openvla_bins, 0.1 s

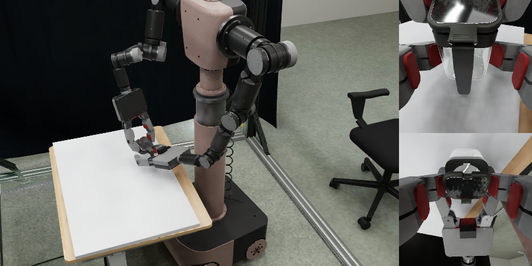R -263 57 2060, 25 90 36, 69 -42 59, 75. L -266 100 2096, -71 -4 71, 66 -39 64, 58. Base. Camera 1306, 0 -83 -56

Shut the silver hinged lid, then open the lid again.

130 126 125 128 128 128 178 128 128 128 128 128 128 5 128 128 128
